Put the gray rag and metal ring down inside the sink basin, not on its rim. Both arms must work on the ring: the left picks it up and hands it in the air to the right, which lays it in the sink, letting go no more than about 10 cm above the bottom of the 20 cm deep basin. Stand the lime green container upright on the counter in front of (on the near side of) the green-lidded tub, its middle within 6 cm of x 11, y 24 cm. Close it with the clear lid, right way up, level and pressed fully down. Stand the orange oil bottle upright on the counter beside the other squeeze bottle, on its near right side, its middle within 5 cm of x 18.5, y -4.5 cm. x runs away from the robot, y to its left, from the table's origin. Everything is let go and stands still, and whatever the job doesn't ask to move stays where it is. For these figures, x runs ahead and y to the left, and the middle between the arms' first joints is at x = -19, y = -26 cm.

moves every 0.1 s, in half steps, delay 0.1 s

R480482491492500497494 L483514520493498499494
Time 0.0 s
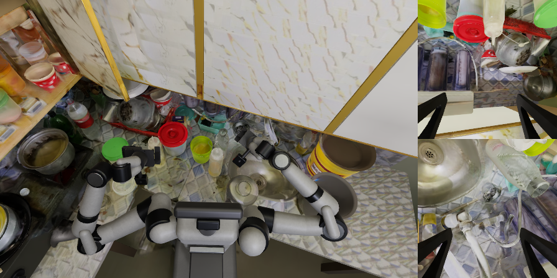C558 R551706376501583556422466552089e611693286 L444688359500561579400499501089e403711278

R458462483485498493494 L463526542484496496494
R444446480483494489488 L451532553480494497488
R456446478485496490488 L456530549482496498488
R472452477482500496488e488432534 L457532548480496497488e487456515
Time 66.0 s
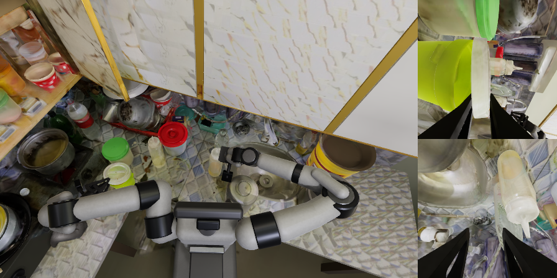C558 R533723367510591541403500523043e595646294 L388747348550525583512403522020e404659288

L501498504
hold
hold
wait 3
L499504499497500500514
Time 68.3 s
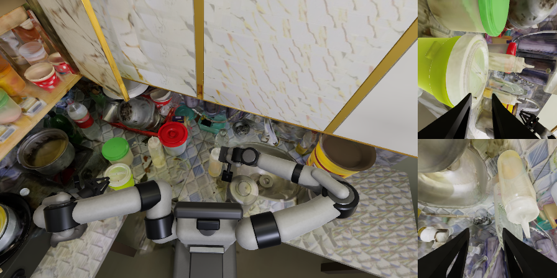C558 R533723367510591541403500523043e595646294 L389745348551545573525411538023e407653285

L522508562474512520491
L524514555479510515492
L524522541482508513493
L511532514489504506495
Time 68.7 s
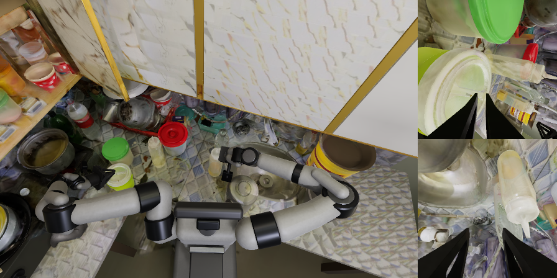C558 R533723367510591541403500523043e595646294 L392746359548562562539422548010e406654286

L507530501497502500495
L494524486
L493520479
L492512480
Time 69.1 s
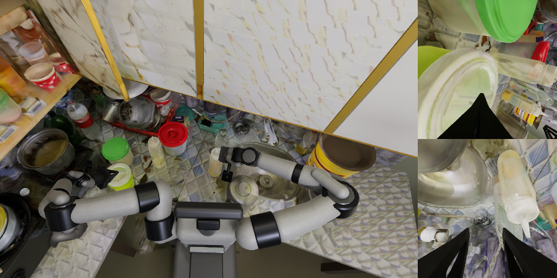C558 R533723367510591541403500523043e595646294 L395751360549566557542425551000e405657287

L490514473
L490514476
L492516477
L492512483
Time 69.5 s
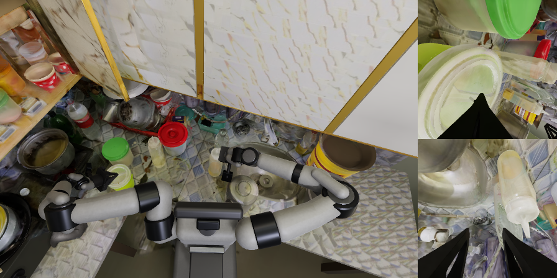C558 R533723367510591541403500523043e595646294 L394752358549566557542425551000e405657287

L492512483
L490516482
L490520479
L490522476
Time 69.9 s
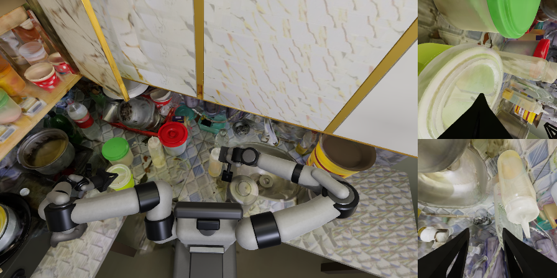C558 R533723367510591541403500523043e595646294 L394753357549564559541423549000e405657287

L492520477
L490520479494498503500
L490520479494498503500
L492520477494498503500
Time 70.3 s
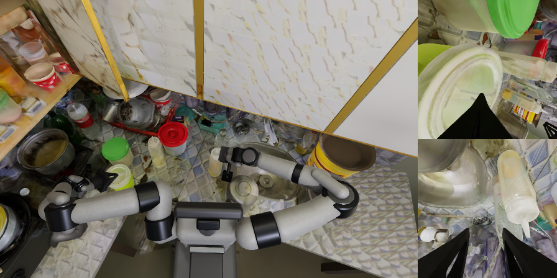C558 R533723367510591541403500523043e595646294 L394753357549564559541423549000e405657287

L490520479494498503500
L490520479493498504500
L492520477493498504500
L492520477493498504500
R489510500510498499540 L492490472491498503500
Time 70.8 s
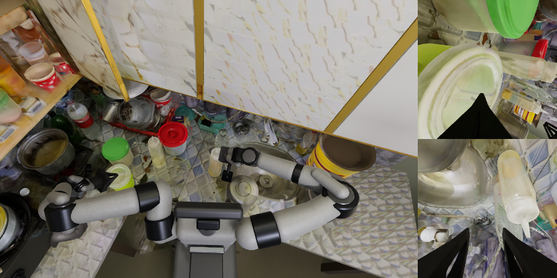C558 R533723367510591541403500523043e595646295 L394753357549563560541423548000e405656286

R476520498518496496540 L495462466491498503500
R465528493521492496533 L493440467
R462524495521490496513 L499430470501500501540
R466524497520492497505e473488529 L503438458501500501540
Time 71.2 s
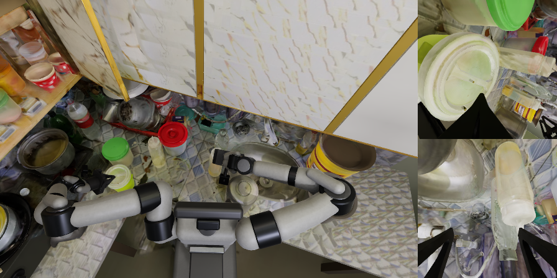C558 R530727368512584552402500522087e594646298 L394746352548567557542425552005e408651282

R463524494520492497500e467484535 L505442448501498501540
R465518498521492496500 L505448445500498500530
R467512501520492497500 L505452453500498500517
R475518494514494497500 L505460462500498500507
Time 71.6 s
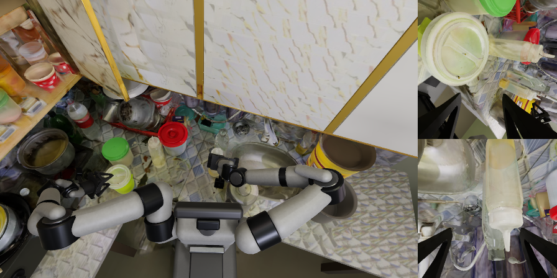C558 R524731368511576565402499518089e589645304 L395735343548567557542425552056e413644275

R480516494511494497500 L505468468
R482514493507496499500 L504476473
R483516494507496499500 L502486484
R482518496510496499500e471504539 L500496492
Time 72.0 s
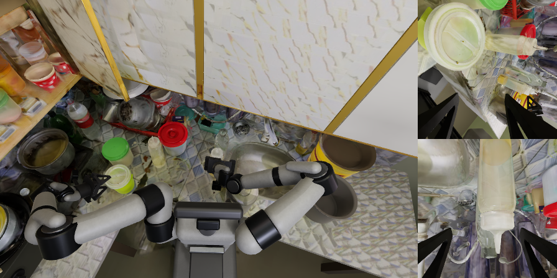C558 R521732368510569572401499515089e585645310 L396729338548567557542425552059e417641270

R485522490507496499500e471506539 L500500494
R487518496506498497500 L500500494
R487512498506498497500 L500500494
R490516496504498499500 L500500494
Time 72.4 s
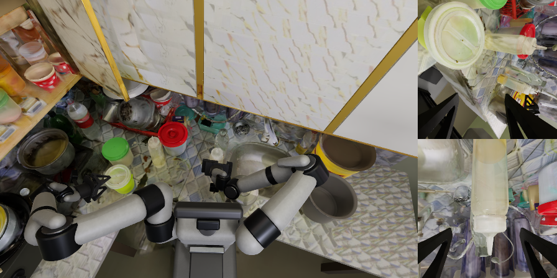C558 R518734367509564576401500513089e580646316 L396729338548567557542425552059e417640269

R490518493504498499500 L500500494
R492516494
R493512496e501518516
R497508497e508516509
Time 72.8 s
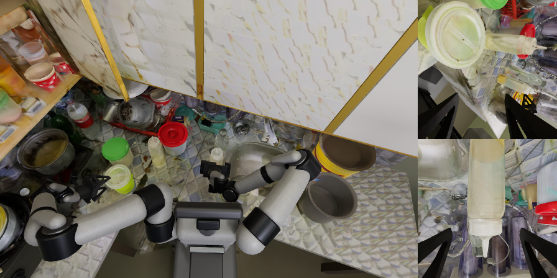C558 R516736367509561579401500512089e577647320 L396729337548567557542425552059e418640269

R500508497
R503506497
R503506497
R503506497
R503506497
R503506497
R503506497
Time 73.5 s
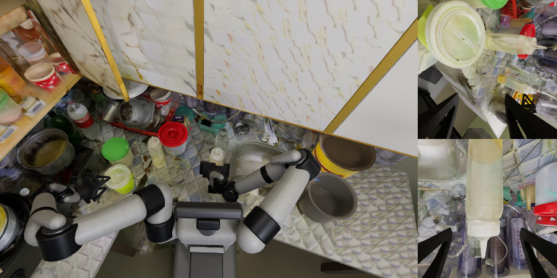C558 R515737367509561579401500511089e577648321 L396729337548566557542425552059e418640269

R501506499
hold
hold
hold
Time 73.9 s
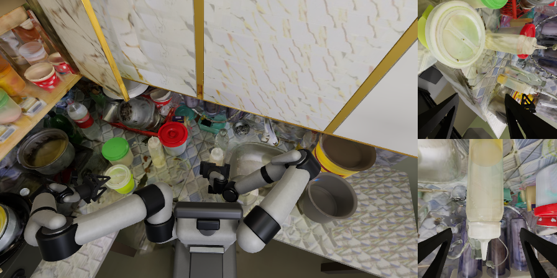C558 R516737367509562578401500511089e578649322 L396729337548567557542425552059e418640269

hold
R503516517
R505530534
R503524525
R494522517
R493522521e511532517
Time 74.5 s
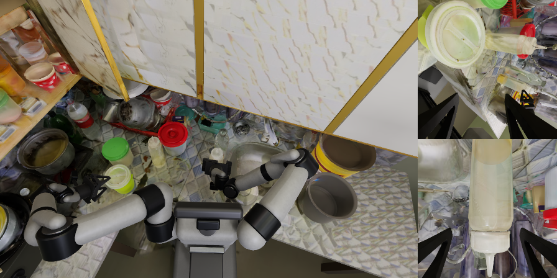C558 R518741372511561578401501513089e578652324 L396729337548567557542425552059e418640269

R497524528e514538517
R498516513
R506514511
R500510514
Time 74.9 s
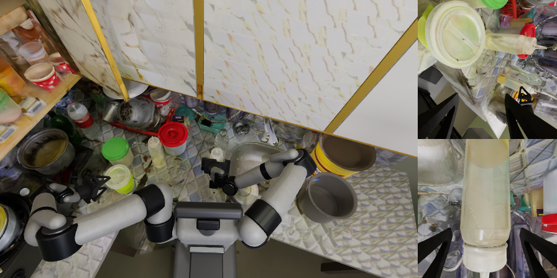C558 R517745376510562578401501512089e579657327 L396729337548567557542425552059e418640269

R498510516
R496510510e511522506
R494510508e513524504
R500510511
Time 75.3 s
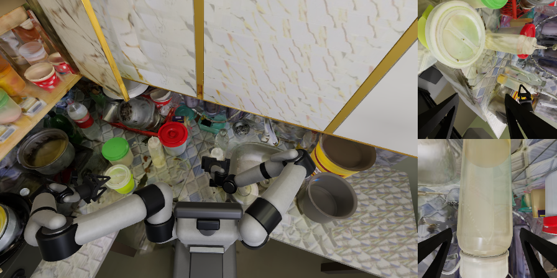C558 R517747378509562578401500511089e580659328 L396729337548567557542425552059e418640269

R507510513
R501504507501500501494
R499502501501498501494
R496500501501498501488
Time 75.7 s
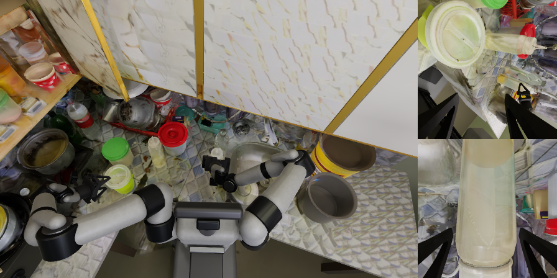C558 R518748380510561578401501512085e581661328 L396729337548567557542425552059e418640269

R497502500501500501488
R497502500499500501488
R499502499499500501488
R499500499499500501488
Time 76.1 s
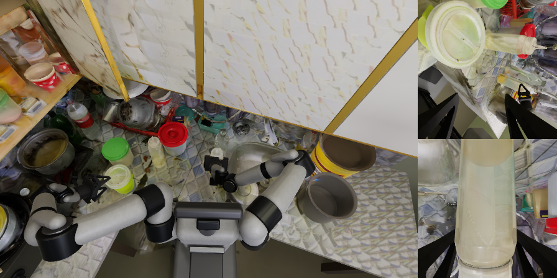C558 R518748380509561579401500512069e581662328 L396729337548567557542425552059e418640269

R497500497500498500488
R497502497500498500488
R496500499499500501494
R499500499499500501494
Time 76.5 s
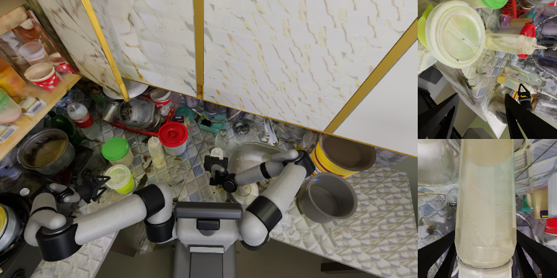C558 R518748380509561579401500512067e581662328 L396729337548567557542425552059e418640269

R497500497500500500494
R497500497500498500504
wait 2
R496500499
R496500499
hold
R482468498
R462436498
R436442501501496501500
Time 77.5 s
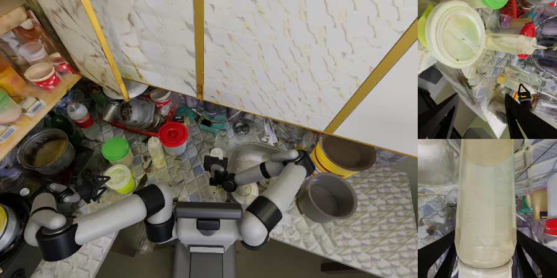C558 R516747379510563577401501511067e580661329 L396729337548567557542425552059e418640269

R425462512507496501500
R429492505
R421494499501496501500e454528542
R418496499e454530539
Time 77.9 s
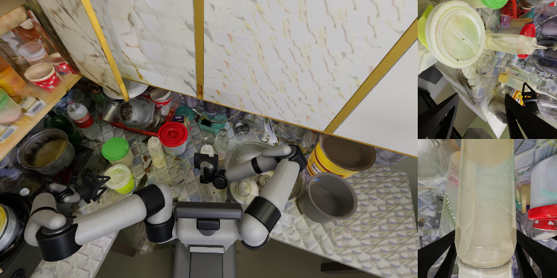C558 R504741380509561579401501510067e574661333 L396729337548567557542425552059e418640269

R424498499500496503500
R421498497500494503500
R419498498
R422498498500496500500
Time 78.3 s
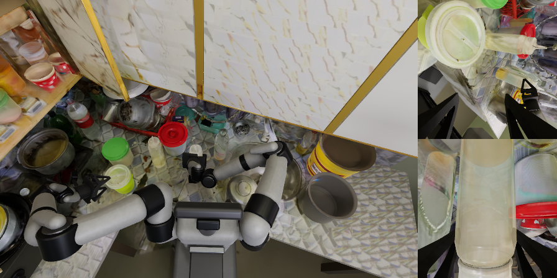C558 R490741381507561579400501508067e565665340 L396729337548566557542425552059e418640269

R419498495
R419498495499496501500e429504516
R421496497e431498512
R418492496503494503500
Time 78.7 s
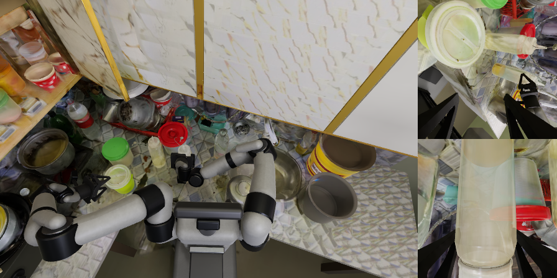C558 R476742380506563578400502507067e553669344 L396729337548567557542425552059e418640269

R417482504506494503500
R426490499
R451496495e453490498
R466510494e459490495
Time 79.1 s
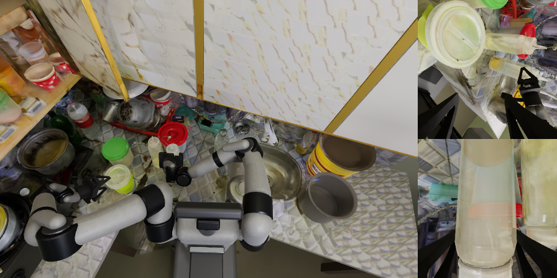C558 R463741381504561579400501504067e542670346 L396729337548566557542425552059e418640269

R469512500
R470508504504496501500
R473508498
R483512497e476496496
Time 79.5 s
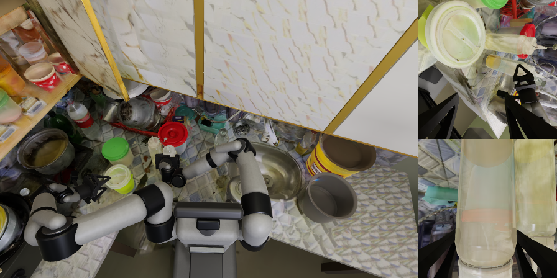C558 R458744381504561579400502504067e536670345 L396729337548566557542425552059e418640269

R490514496e477492494
R493510499
R490500504
R493504504
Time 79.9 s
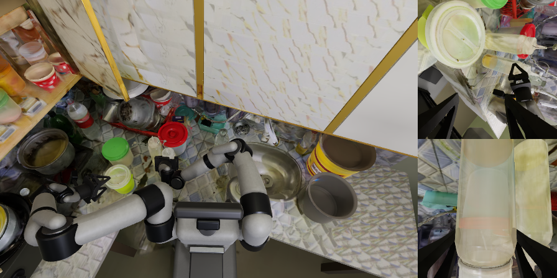C558 R457748380503562578400501503067e533671345 L396729337548566557542425552059e418640269

R494508500
R496504501
R497504497e490494496
R497504497e492492497
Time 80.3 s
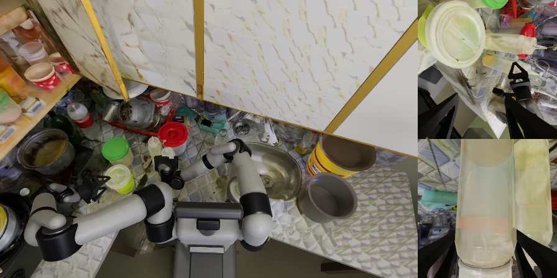C558 R457748381503561579400501503067e532671345 L396729337548566557542425552059e418640269

R497504497
R499504496
R499504496
R497504494
R499504496
R499504496499498501524
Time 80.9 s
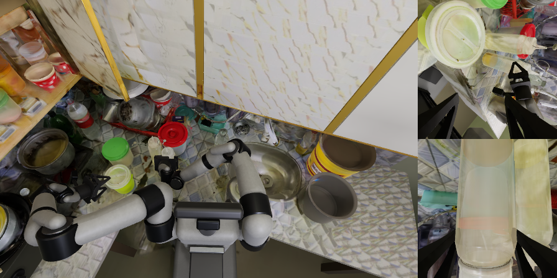C558 R456748381503561579400500503067e531671344 L396729337548566557542425552059e418640269

R499504496499500501524
R500502497500500500516
hold
R497498497
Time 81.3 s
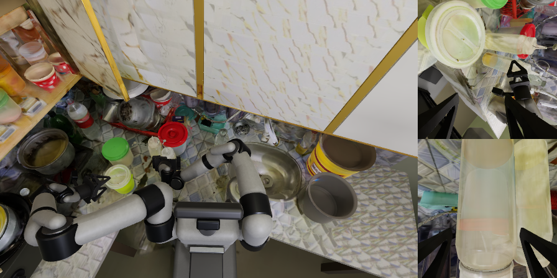C558 R457749381502561579400500503089e531671344 L396729337548566557542425552059e418640269

R497498497
R497498497
R499470462
R501442426
R523456429490506501494
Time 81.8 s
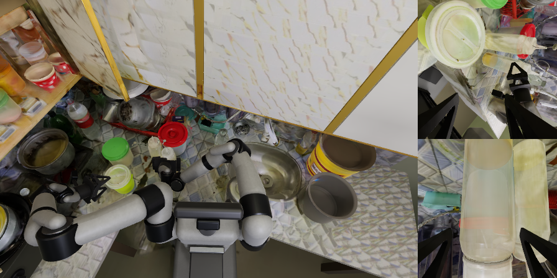C558 R457746375502562579400500503089e532669344 L396729337548566557542425552059e418640269

R551484464480514503494
R582518498475522500488e551480500
R579528506475522503488e554488500
R554518506483514503488
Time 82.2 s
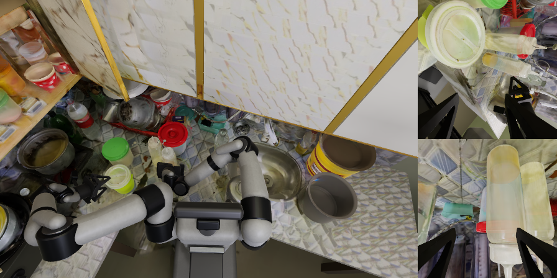C558 R465746366508573568401500511076e538665343 L396729337548566557542425552059e418640269

R555522505480516503488
R562532501476518504488
R555530499477514505488
R557530498476514504488
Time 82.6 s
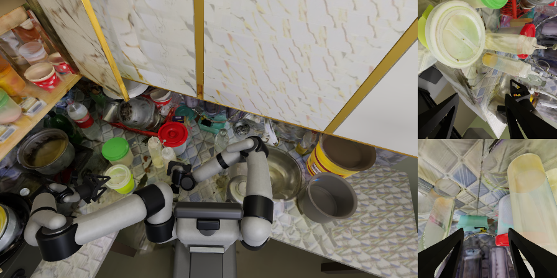C558 R477750367513581557402500522056e547665344 L396729337548566557542425552059e418640269

R559530495473516504488e559512495
R554528498477516503488e551510495
R555528499479516504488
R557532495474516505488
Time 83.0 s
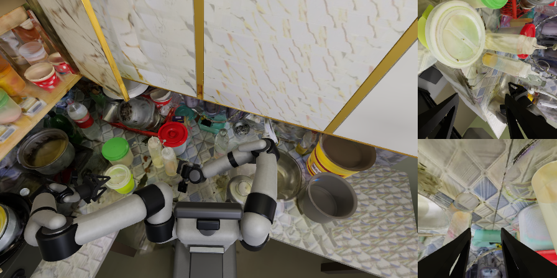C558 R488756367517589542405503531036e558668343 L396729337548566557542425552059e418640269

R558532496476514504488
R557530498479516504488
R559532498474518505488
R554532498479516504489
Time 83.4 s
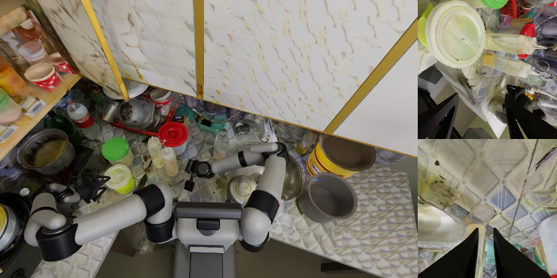C558 R498761365518595526408507539017e568671341 L396729337548566557542425552059e418640269

R555534499479516504492
R558538493474516505495
R557536498477516503500
R558538499477518503500e543532481
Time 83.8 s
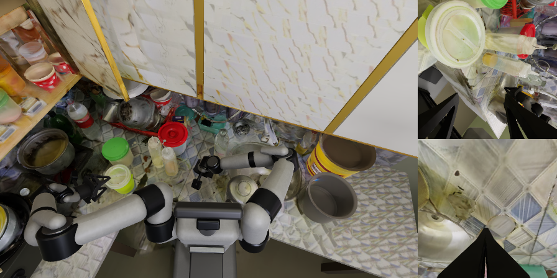C558 R507767364517598511412510546000e575674338 L396729337548566557542425552059e418640269

R548536495477516505500e540534483
R554538492477516503500
R537526492486510500500
R524516496490508501500
